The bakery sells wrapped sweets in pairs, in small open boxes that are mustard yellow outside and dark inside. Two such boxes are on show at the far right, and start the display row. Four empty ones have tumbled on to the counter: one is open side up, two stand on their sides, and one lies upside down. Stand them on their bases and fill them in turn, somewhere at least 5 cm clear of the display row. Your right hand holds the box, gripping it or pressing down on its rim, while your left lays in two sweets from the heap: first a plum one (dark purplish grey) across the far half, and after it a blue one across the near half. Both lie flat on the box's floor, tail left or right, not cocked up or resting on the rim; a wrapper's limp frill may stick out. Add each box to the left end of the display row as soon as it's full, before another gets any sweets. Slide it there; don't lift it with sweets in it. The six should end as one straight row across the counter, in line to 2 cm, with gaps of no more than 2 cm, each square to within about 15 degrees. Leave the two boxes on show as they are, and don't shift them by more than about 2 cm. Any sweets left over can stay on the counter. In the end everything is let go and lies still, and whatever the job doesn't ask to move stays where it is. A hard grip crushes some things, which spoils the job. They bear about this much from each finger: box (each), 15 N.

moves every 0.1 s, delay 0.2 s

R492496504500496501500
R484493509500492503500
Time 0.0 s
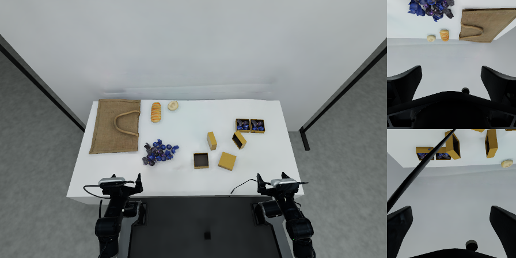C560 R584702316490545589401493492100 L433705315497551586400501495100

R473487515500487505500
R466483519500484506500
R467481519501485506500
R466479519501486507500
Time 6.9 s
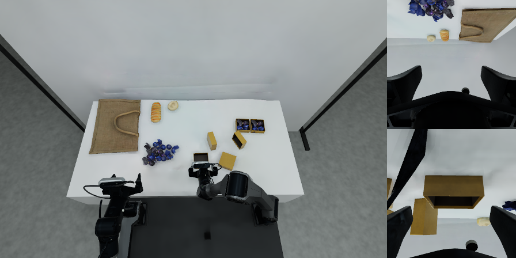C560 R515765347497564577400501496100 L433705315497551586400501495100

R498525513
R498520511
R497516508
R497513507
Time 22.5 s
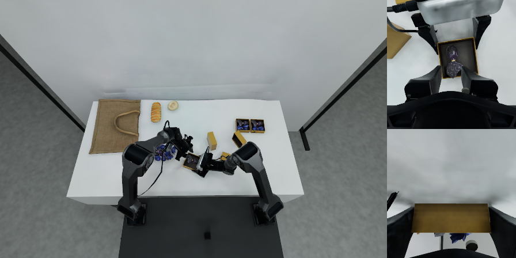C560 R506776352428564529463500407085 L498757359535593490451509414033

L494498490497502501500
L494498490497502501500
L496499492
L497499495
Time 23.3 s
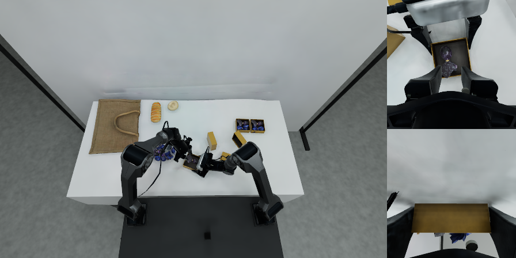C560 R506776352428564529463500407085 L496757356534593487449507414033

hold
L492503507501500503505
L484505514503500506505
L475507522504499509511
L471509529505499510509
L468511531505499511500
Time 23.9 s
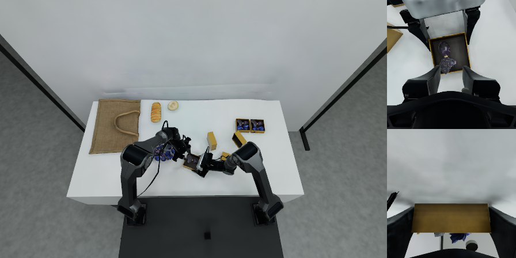C560 R506776352428564529463500407085 L493757358530595488447506415039

L467511531504499511505
L467511531504499511505
L469510529504498511500
L477508522503499508500
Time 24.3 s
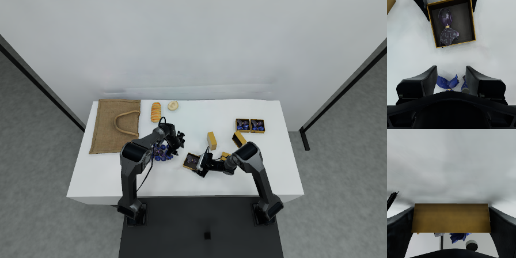C560 R506776352428564529463500407085 L482760367519598493447504415048

L481507518503499507500
L484506516502499506500
L485505516502498505500
L486505515502498505500
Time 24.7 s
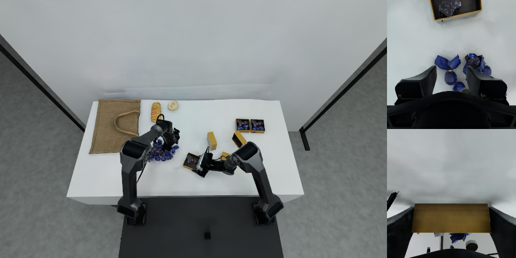C560 R506776352428564529463500407085 L474762373510599496447502416049

L489504512502499504500
L492504510502499503500
L494504509501499502500
L494504510501498502500
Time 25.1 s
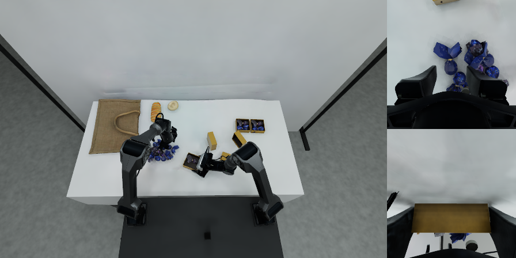C560 R506776352428564529463500407085 L469763376504600498447501415049

L494504510502499502500
L494503510502499503500
L496503508
L499503507
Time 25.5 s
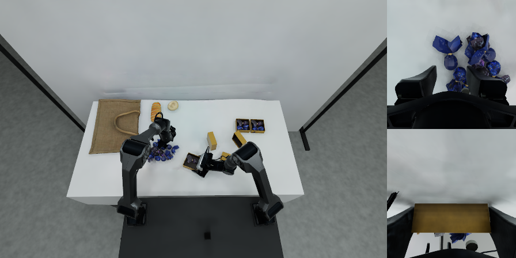C560 R506776352428564529463500407085 L466763378502600499447500415049

L500503505
L501502505
L502502504
L501502504
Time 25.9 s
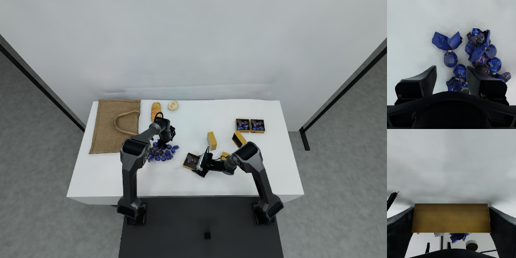C560 R506776352428564529463500407085 L465764379500600500446500416049

L501502504
L501501503
L501500502
hold
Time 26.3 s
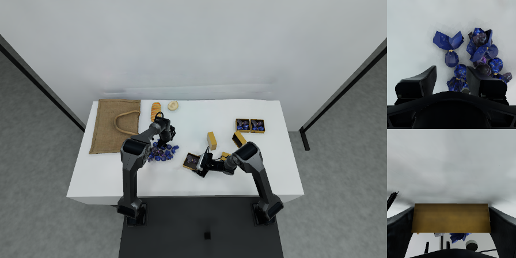C560 R506776352428564529463500407085 L465764379500600500447500415049

hold
L501510500500499500491
L501519500500498500491
L501530499499499500495
L500536498
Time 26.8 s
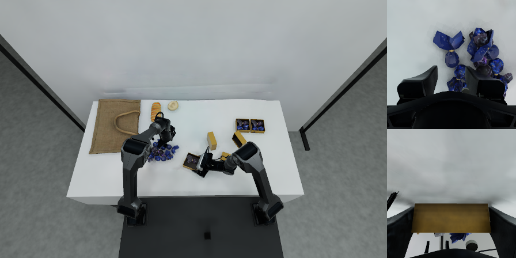C560 R506776352428564529463500407085 L465766380500600500448500415044

L499532497
L499526496
L499515496
L498508496
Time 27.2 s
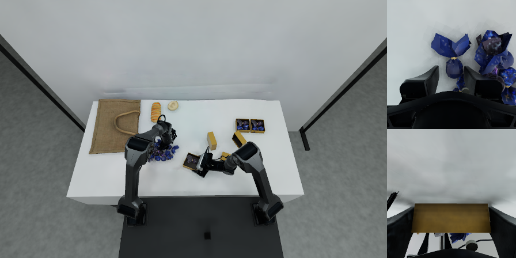C560 R506776352428564529463500407085 L466775380500600500449500414041

L498504496500500500479
L498503495499500500479
L498503495499500500490
L498502495499500500494
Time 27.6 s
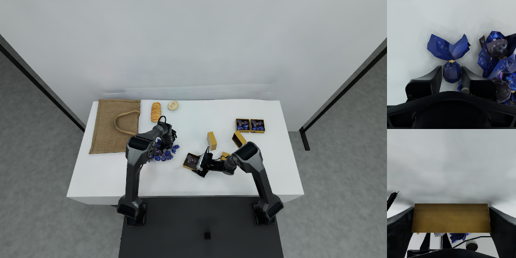C560 R506776352428564529463500407085 L466778380500600500448500414029

L498502495499500500494
L498502496499500500494
L498493496499500500504
L499484497
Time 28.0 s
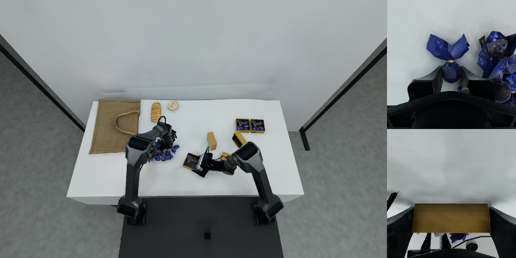C560 R506776352428564529463500407085 L466778380500600501449501414027

L504467495499499500500
L509451495500498500500
L516447493501497499500
L521450491501496499500
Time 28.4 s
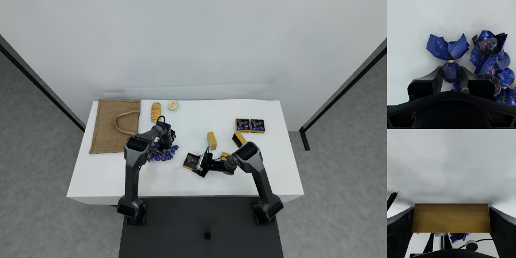C560 R506776352428564529463500407085 L465773378500600499449499414027

L519461493501496499500
L516470495501497499500
L511479499
L509485502
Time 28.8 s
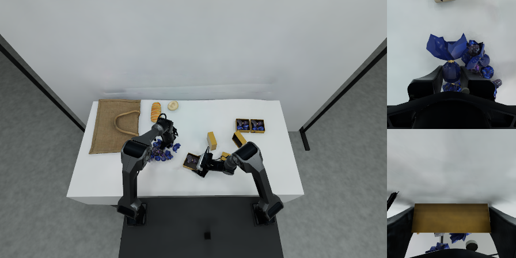C560 R506776352428564529463500407085 L469761375499600498452498412027

L507489505
L507490505503500498500
L507490505503500498500
L507490505
